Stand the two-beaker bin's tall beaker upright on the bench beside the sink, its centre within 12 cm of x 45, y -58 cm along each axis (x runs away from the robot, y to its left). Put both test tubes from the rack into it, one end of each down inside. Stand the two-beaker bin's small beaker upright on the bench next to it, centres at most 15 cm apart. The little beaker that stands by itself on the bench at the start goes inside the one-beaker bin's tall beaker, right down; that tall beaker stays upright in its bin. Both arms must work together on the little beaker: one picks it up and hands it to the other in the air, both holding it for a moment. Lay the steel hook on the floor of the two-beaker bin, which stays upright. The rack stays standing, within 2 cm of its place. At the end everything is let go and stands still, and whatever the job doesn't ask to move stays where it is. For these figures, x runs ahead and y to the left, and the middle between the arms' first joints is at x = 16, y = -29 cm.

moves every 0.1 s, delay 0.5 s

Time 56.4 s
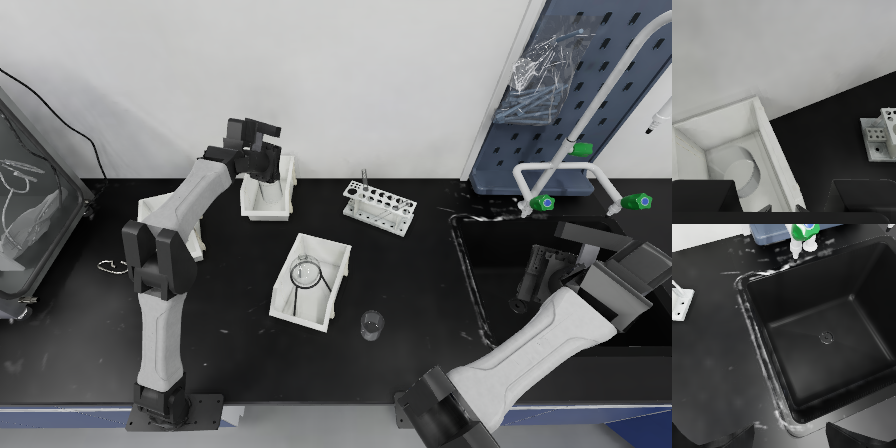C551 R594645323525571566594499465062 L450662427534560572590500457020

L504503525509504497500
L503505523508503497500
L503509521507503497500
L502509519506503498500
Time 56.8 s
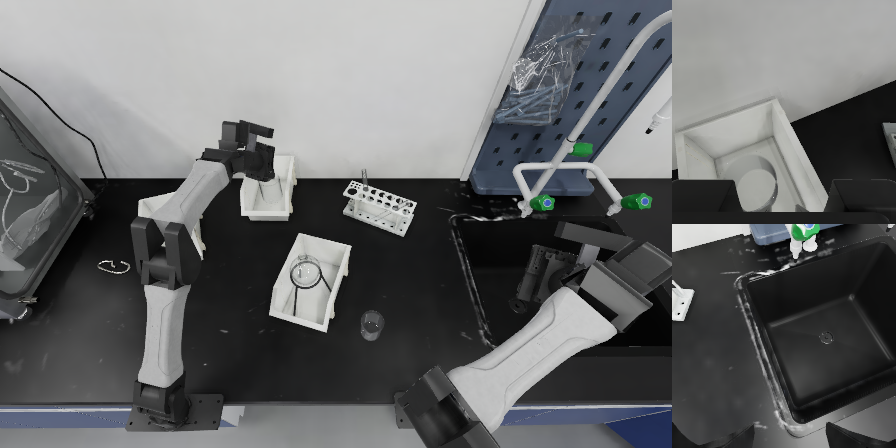C551 R594645323525571566594499465062 L446669433535560572590499457020

L501508518506503498500
L501511517505502498500
L501514516505502498500
L501513515504502498500
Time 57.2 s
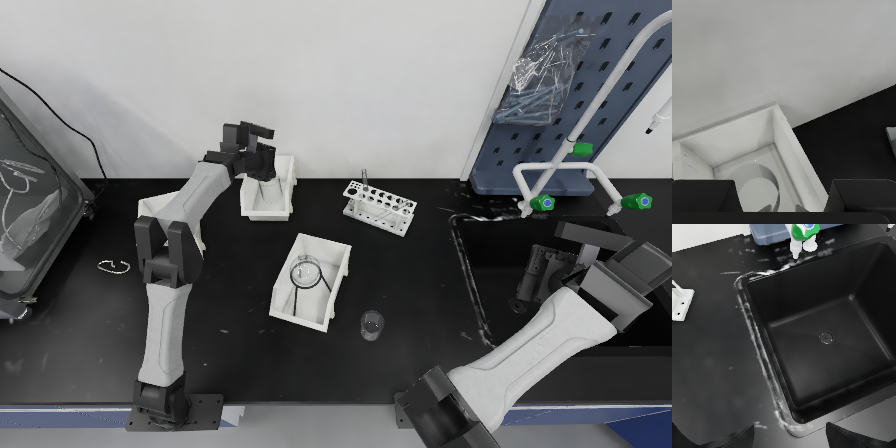C551 R594645323525571566594499465062 L447670436537557574590500456020

L501512513503502498500
L500509513504502498500
L501506513504502498500
L501506513504502498500
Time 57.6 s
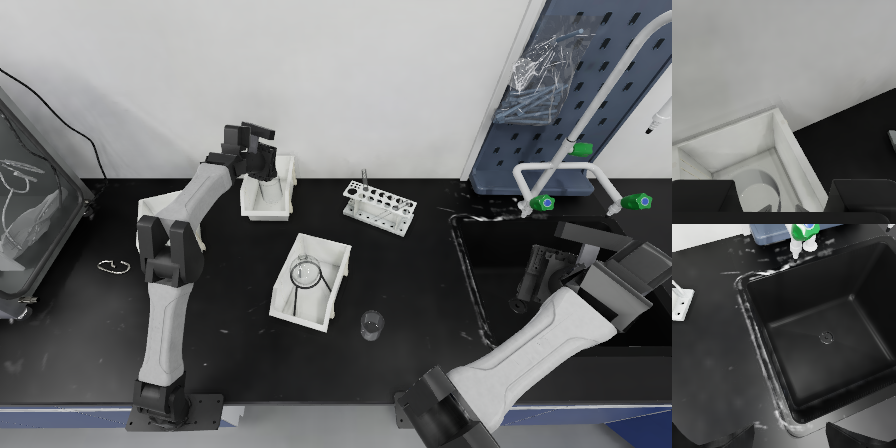C551 R594645323525571566594499465062 L448670438537555575590500455020

L500506512504502498500
L500506512504502498500
L500506512504502498500
L500507512503502498500
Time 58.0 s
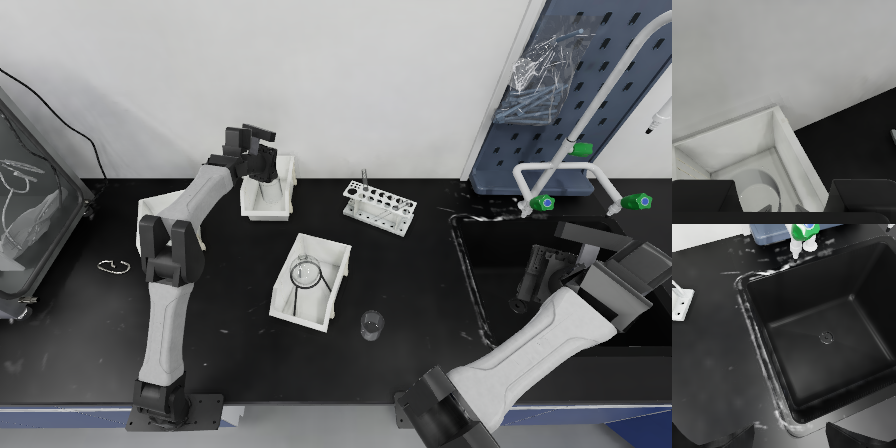C551 R594645323525571566594499465062 L448672438537555575590500455020

L500507511503502498500
L500506510503502499500
L500503509503502499500
L500502509503502499500
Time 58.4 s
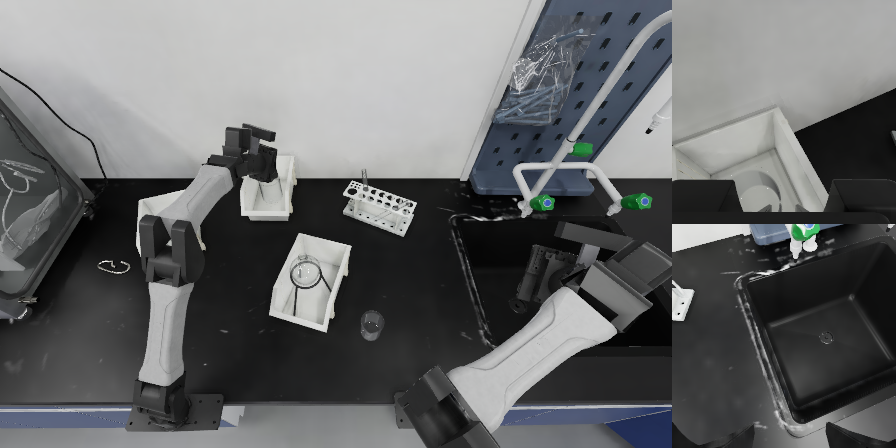C551 R594645323525571566594499465062 L448672438537555575590500455020

L500502509503501499500
L500502509503501499500
L499502509503501499500
L499502509503501499500
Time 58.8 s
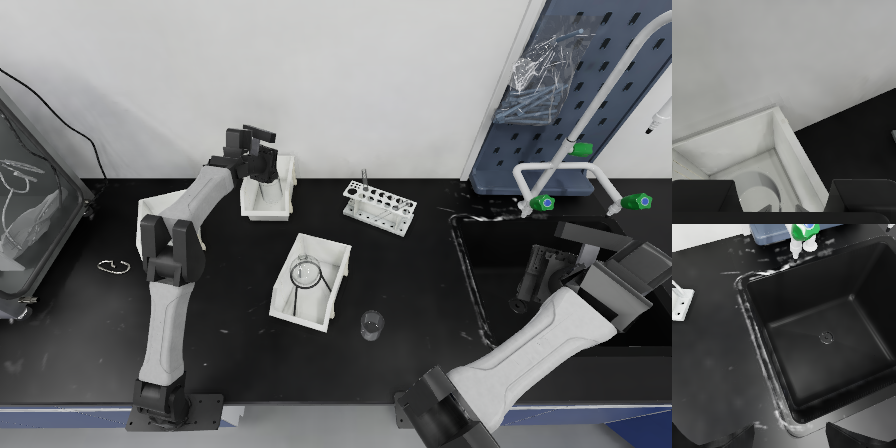C551 R594645323525571566594499465062 L448673439538555575589500455020

L499502509503501499500
L499502509503501499500
L499502509503501499500
L499501508503501499500
L500499506
L501495504
L502494503
L502495502
L502495502
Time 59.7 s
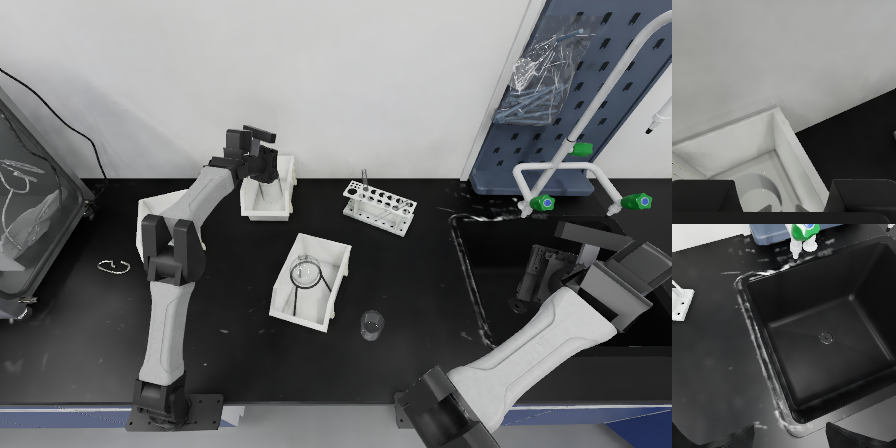C551 R594645323525571566594499465062 L448675440538554575589500455020

L501496501
L503505505
L505514508
L505514507
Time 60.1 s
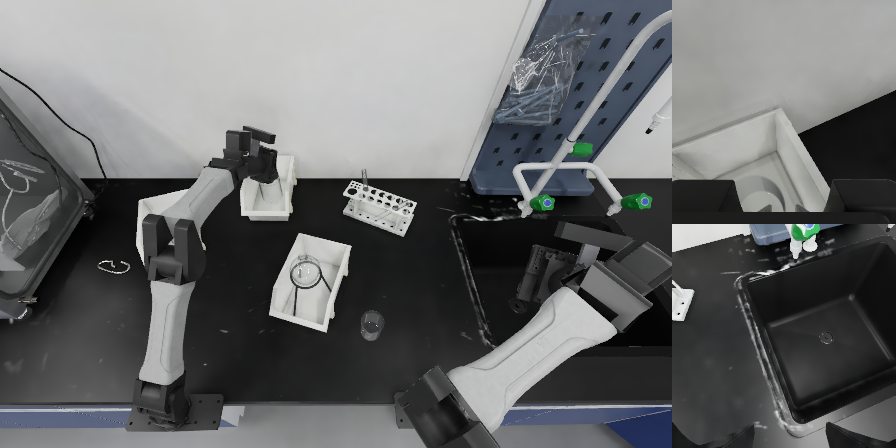C551 R594645323525571566594499465062 L447675441539553575589500454020

L505517506
L505512506
L505509506
L505508505
L504510504
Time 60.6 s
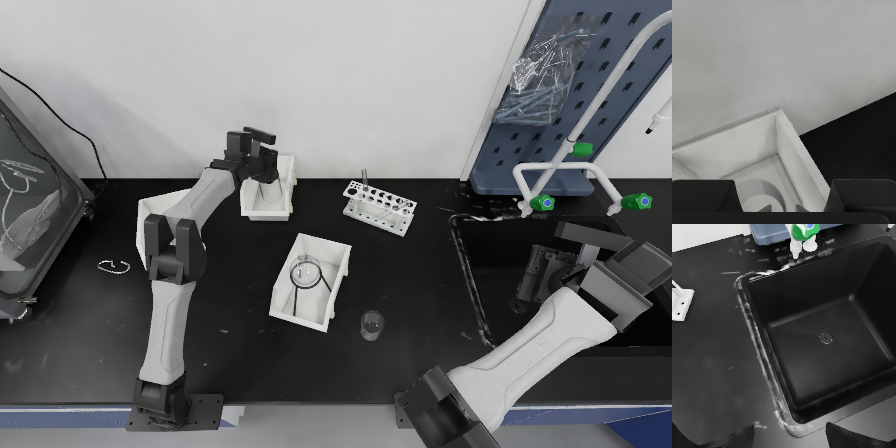C551 R594645323525571566594499465062 L448678442539553575589500454020

L504511503
L503512502
L503512502
L503512502
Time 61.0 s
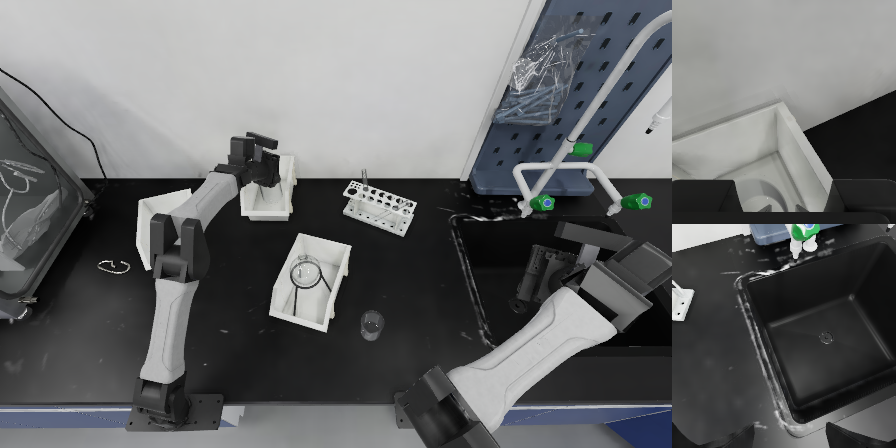C551 R594645323525571566594499465062 L448682444539552576589500454020

L503511500
L503508499
L503505499
L502504499
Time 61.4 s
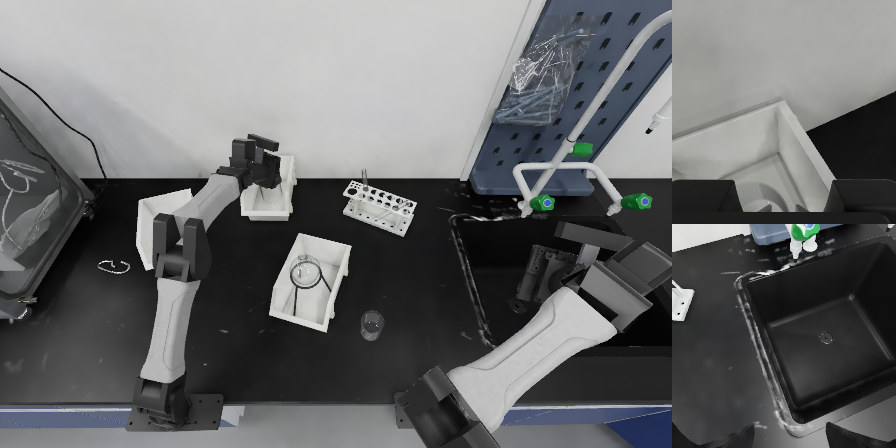C551 R594645323525571566594499465062 L448684445539552576589501454020

L502504499
L502504499
L502505499
L502505499
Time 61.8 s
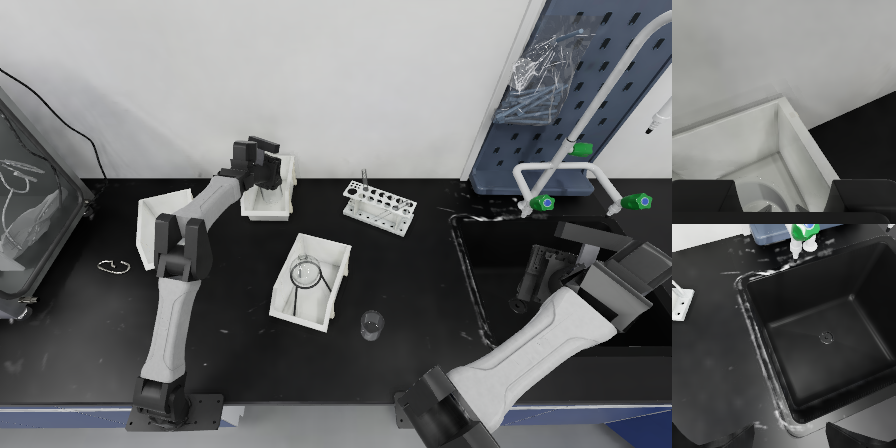C551 R594645323525571566594499465062 L448686445539552576589501454020

L503505499
L503504499
L502504499
L502504499
L502504499
L503504499
L502504499
L502504499
L502504499
L503504499
L502504499
L502504499
L502504499
L503504499
L502504499
L502504499
L502503499
L502503499
L502503499499500500479
L502503499499500500479
L502503499499500500491
L502503498499500500492
L502503498499500500492
L502504498
L502483494
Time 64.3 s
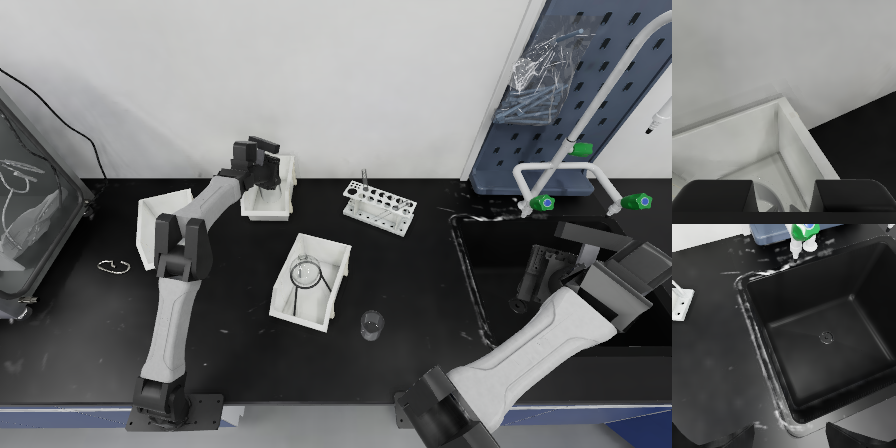C551 R594645323525571566594499465062 L448686446539552576589501454008

L501463489
L503444481499502501492
L504425472500503502492
L505428475502503501492
L507415470504505501493
L507427478506504501494
L508421471506506502494
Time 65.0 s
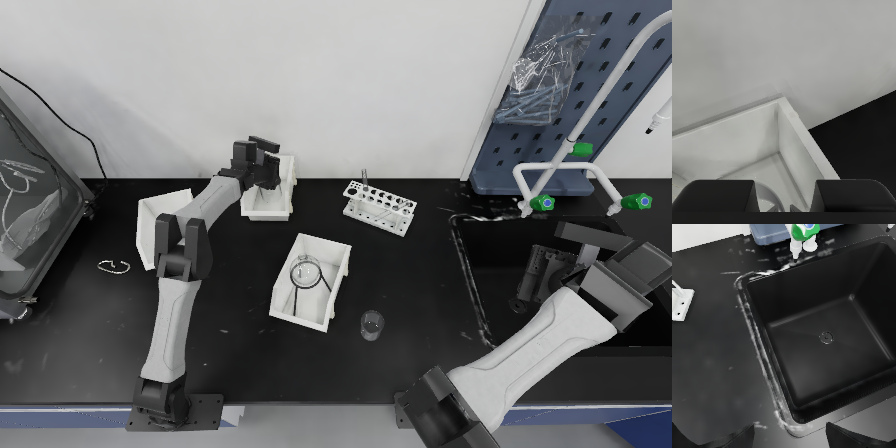C551 R594645323525571566594499465062 L448685445539553575589500454008

L507432477506505501494
L510425467506506502494
L510432474507505501494
L512424464507507501494
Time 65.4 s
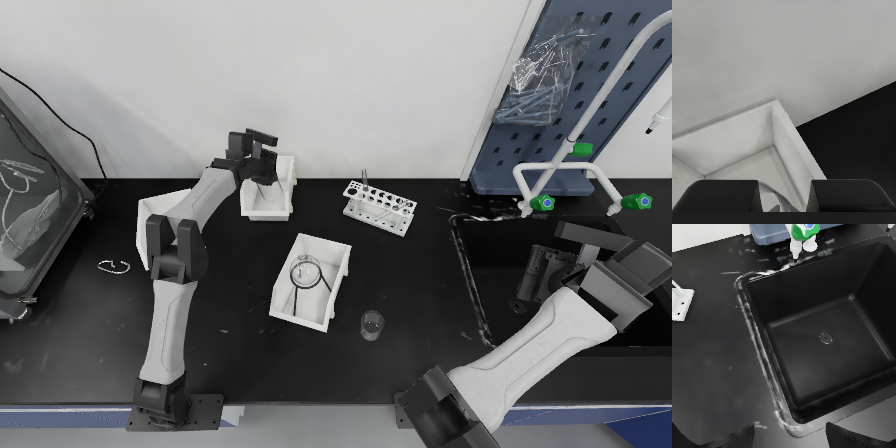C551 R594645323525571566594499465062 L448675439539557573588501452006

L510435471506506501494
L515441465505506501494
L520445461505506500494
L523448458504506500494
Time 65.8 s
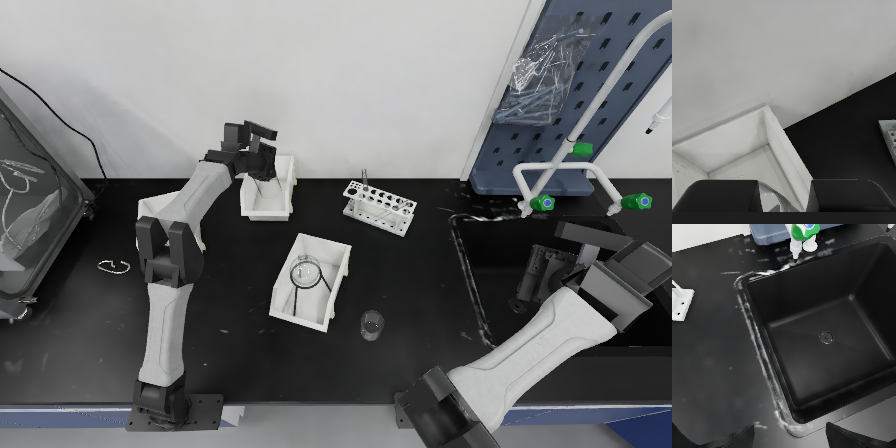C551 R594645323525571566594499465062 L449666433540558571586503449006

L528452455504507500494
L530457456504506500494
L528464456504505500494
L529469458504504500494
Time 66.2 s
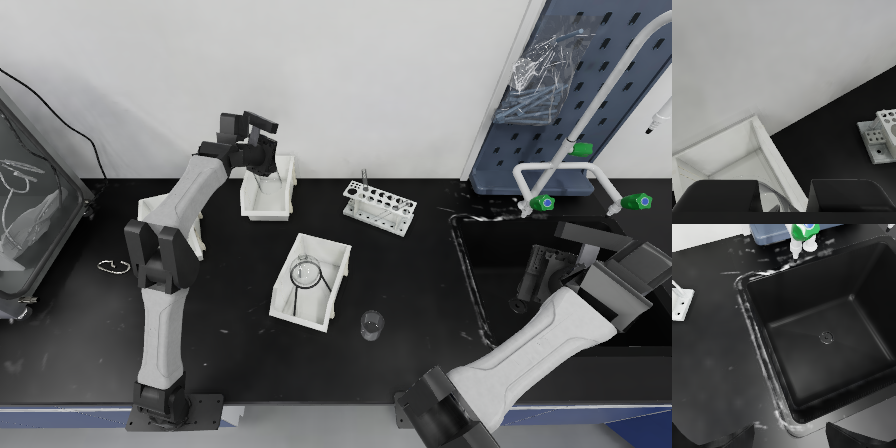C551 R594645323525571566594499465062 L453657427543557570584504445006

L529469460504504500494
L528466465506503499494
L528465466506502498494
L528465466506501497494
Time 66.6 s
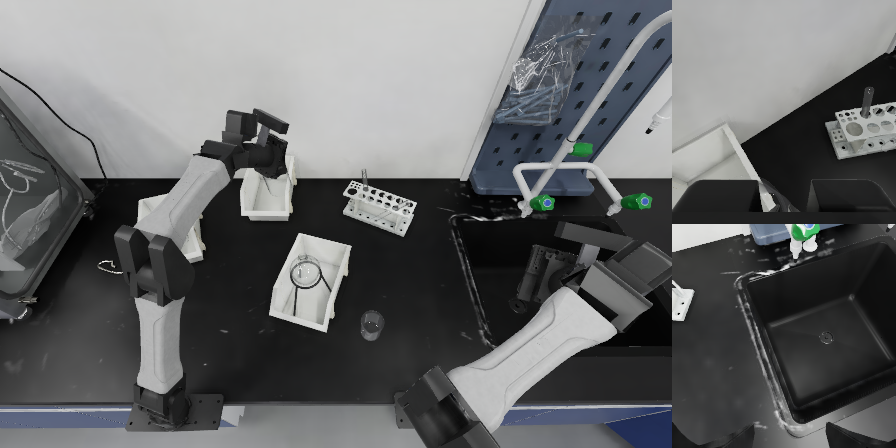C551 R594645323525571566594499465062 L464650416549556566578504438006

L528464467507501496494
L529465468507501496494
L530464469507501495494
L529464471508500495494
